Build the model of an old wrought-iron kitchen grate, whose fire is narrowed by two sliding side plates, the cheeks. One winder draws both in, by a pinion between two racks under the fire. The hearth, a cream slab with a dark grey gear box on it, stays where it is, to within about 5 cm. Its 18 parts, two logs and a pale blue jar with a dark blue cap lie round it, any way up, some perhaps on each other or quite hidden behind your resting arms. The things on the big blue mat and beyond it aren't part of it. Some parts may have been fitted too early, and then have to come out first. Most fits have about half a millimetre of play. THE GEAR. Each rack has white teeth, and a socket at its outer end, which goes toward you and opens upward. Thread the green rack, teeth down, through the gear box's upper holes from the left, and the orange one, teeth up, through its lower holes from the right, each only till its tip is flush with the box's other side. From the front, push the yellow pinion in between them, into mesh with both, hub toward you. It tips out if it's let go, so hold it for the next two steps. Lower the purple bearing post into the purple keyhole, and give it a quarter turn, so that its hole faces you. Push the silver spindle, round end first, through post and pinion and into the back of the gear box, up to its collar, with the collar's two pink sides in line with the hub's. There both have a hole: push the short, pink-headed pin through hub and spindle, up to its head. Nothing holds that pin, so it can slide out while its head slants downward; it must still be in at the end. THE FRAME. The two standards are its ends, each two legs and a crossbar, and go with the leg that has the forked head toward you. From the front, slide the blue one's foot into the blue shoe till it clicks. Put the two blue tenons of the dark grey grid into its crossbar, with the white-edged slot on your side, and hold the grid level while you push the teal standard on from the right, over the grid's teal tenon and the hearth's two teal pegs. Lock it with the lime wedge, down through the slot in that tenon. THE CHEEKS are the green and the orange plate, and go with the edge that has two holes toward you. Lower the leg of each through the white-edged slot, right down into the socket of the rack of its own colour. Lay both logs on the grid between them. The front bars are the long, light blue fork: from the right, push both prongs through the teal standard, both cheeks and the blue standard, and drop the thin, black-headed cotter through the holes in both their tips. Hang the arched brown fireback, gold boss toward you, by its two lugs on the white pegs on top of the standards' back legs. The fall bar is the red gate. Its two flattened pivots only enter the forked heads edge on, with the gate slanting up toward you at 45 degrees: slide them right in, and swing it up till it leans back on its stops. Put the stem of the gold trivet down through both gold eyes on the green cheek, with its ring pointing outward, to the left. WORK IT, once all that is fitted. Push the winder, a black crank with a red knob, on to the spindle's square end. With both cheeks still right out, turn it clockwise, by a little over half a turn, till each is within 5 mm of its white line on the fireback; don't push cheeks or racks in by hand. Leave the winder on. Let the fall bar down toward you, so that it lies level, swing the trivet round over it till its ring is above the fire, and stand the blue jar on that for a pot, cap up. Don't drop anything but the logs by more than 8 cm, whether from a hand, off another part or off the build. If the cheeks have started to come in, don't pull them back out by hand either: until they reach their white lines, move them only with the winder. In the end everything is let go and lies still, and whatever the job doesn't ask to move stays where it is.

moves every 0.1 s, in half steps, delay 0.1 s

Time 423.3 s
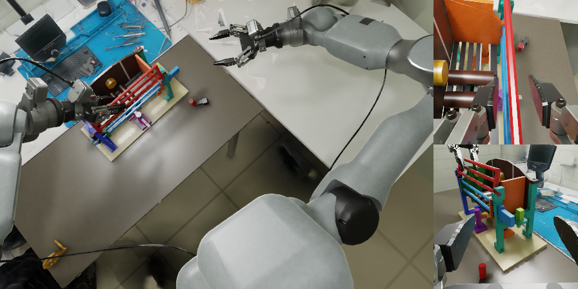C574 R496716377403517485485500599080e616656330 L436717339561569539568478430030e391665218

L471472486e506458487
L467474485
L480486491
L490496498
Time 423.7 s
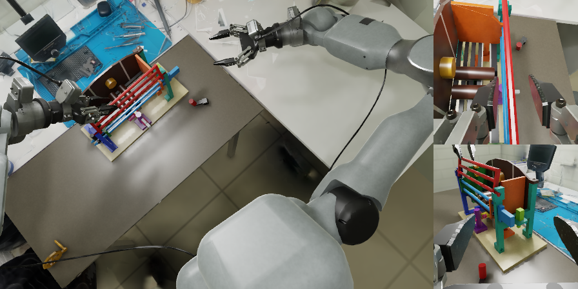C574 R496716377403517485485500599080e616656330 L432712336561569539568479430030e392659216

L496502498
hold
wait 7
L491502481506490496540
L483504461510480493540
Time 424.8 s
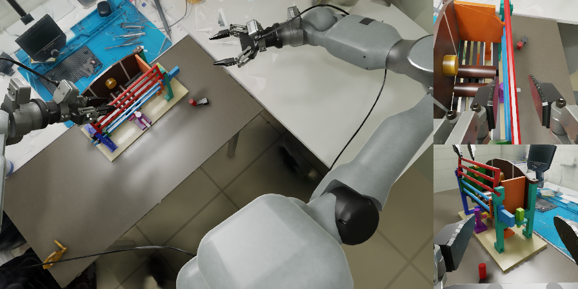C574 R496716377403517485485500599080e616656330 L431712336561568541570479431036e392660212

L474506437514472493540
L478504428517468492528
L476510418517466492517e525538342
L480518416514464493507e542540348
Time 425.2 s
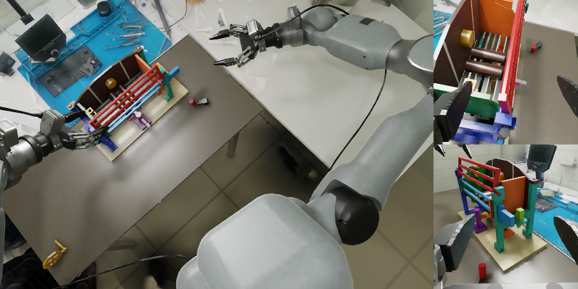C574 R496716377403517485485500599080e616656330 L423712324552560561583482447085e393668186

L479530402512462493500
L478536391511460492500
L476548385509458491500
L477550388509458491500
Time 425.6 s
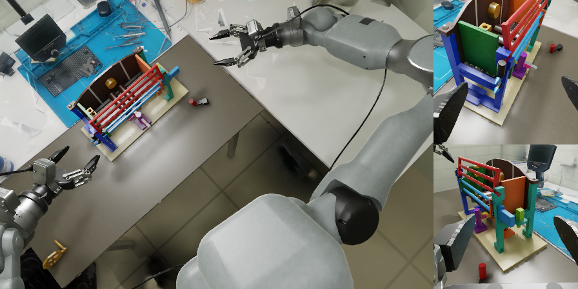C574 R496716377403517485485500599080e616656330 L414718304532551580595482473089e407677154

L477556388504456491500
L476556390503456493500e636490398
L478554391507456494500e642468414
L477560383506454496500
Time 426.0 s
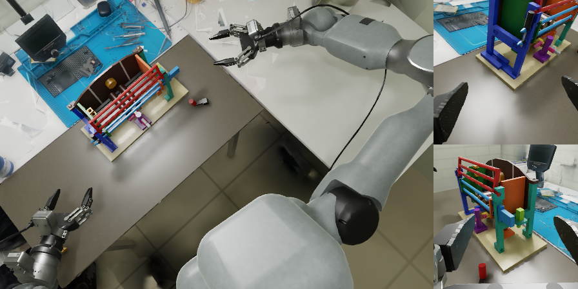C574 R496716377403517485485500599080e616656330 L406728281506545589598479504089e434681130

L481562385505450498500
L482560388507448499500
L489558391510450502500e616464479
L486562392511448505500e595472489
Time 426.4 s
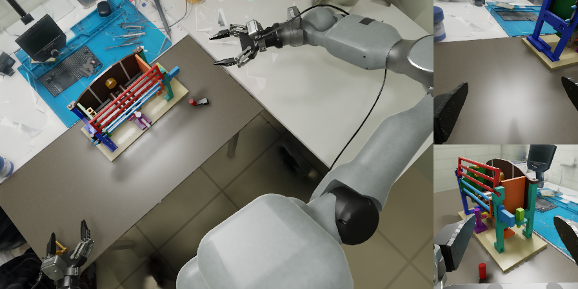C574 R496716377403517485485500599080e616656330 L399739257471538588590480538089e464677119

L493560402507450503500
L493554411506454505500
L494540427508462506500
L493540435507466503500
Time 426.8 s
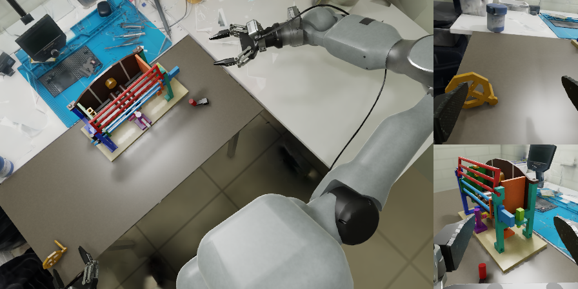C574 R496716377403517485485500599080e616656330 L396749238440530575573482566089e481676118

L492530450505472503500
L494524462505478503500
L494518471503484504500
L495516473502488501500
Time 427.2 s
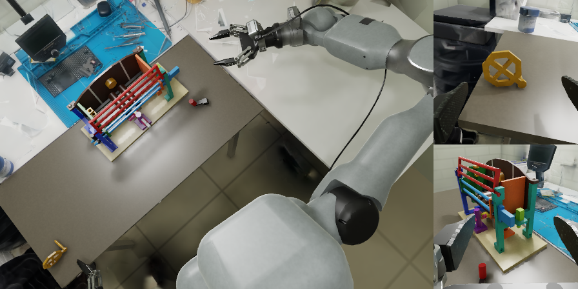C574 R496716377403517485485500599080e616656330 L394754228427525563561482577089e491683119

L496508485502494501500
L498504495e520512505
Le515510505
hold
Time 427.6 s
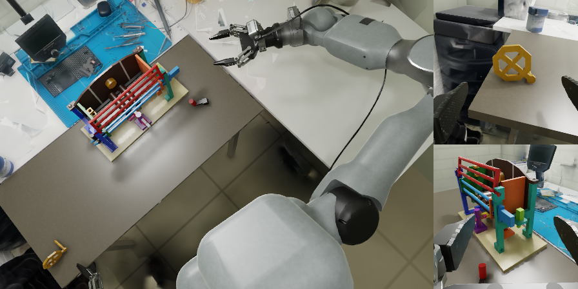C574 R496716377403517485485500599080e616656330 L394756225424524561558481579089e494686120

hold
hold
L483506512
L470512526
L463510536
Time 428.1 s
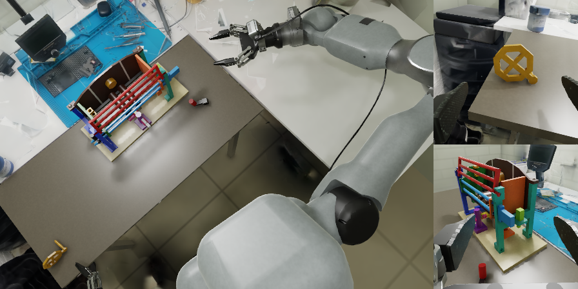C574 R496716377403517485485500599080e616656330 L391757227424524560558482580089e493689121

L463512536504500502500
L468512531
L471514524
L475510521
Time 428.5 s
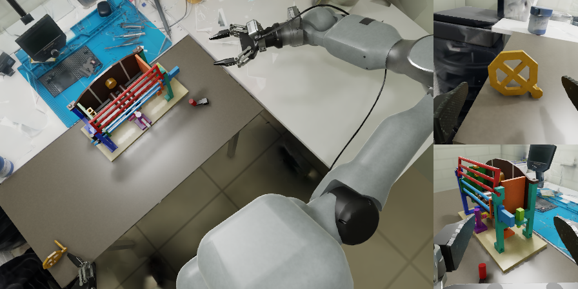C574 R496716377403517485485500599080e616656330 L384759233424523561558481579089e487699121

L480508519
L485506513
L489504508
L496504503
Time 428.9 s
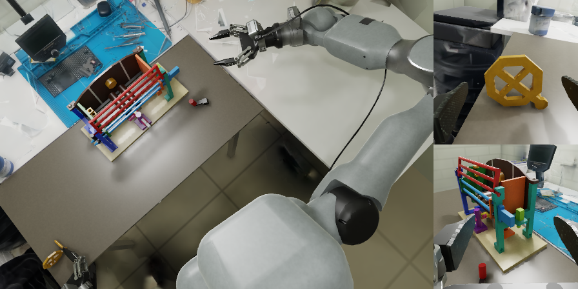C574 R496716377403517485485500599080e616656330 L380760236424523561558481579089e483703122

hold
hold
hold
L500502500500500500460
L500502500500500500460
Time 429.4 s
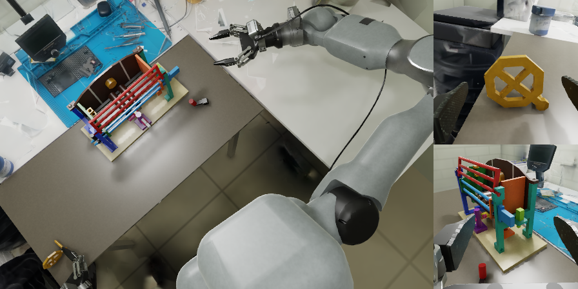C574 R496716377403517485485500599080e616656330 L380760236424523561558481579084e482704122

L500500500500500500460
L500500500500500500460
L500500500500500500460
L500500500500500500460
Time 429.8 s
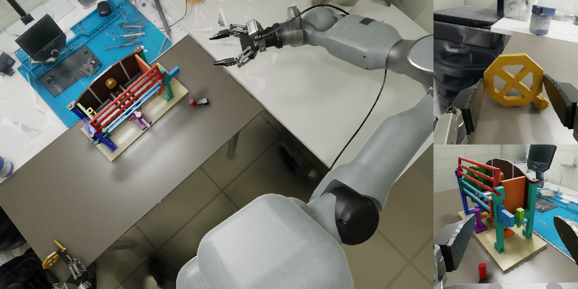C574 R496716377403517485485500599080e616656330 L380760236424523561558481579057e482704122

L500500500500500500460
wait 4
L502478501
L502454501
L506432525493506521490
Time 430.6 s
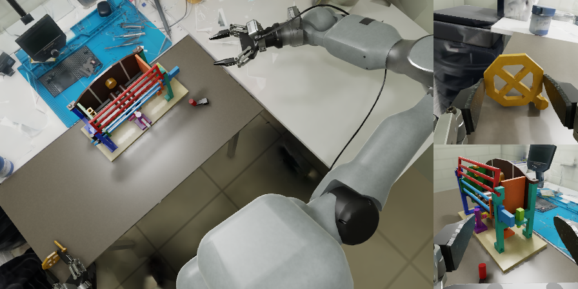C574 R496716377403517485485500599080e616656330 L380758236424523561558481580057e482703122

L511426547483512541490
L517434568481518551490
L520440576477520558490
L519446577477520560490
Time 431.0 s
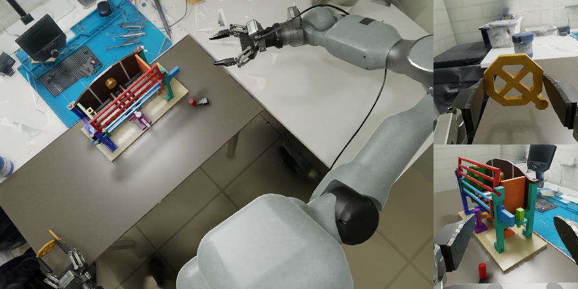C574 R496716377403517485485500599080e616656330 L383744246425508566567512574057e480705123

L517450576475518559490
L515450571476518562490
L518450566478520561490
L518454557478520561490
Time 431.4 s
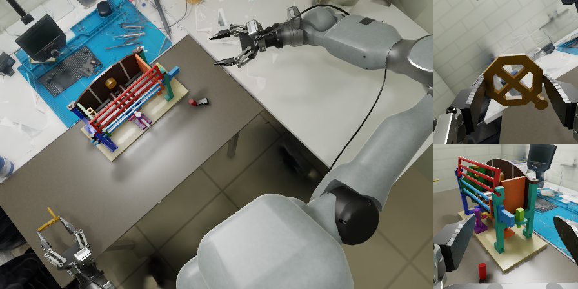C574 R496716377403517485485500599080e616656330 L388733262437489577561555558057e471712126

L519454553479522563490
L517454548481522564490
L515454543484522563490
L518456537484524563490
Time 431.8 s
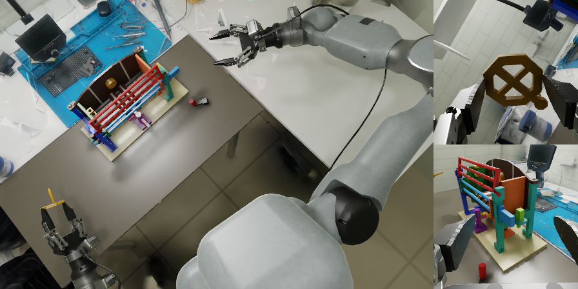C574 R496716377403517485485500599080e616656330 L394724273460477589535585538057e460713128

L520456533484526563490
L519456531486526564490
L515456529487526565490
L517458525488526563490
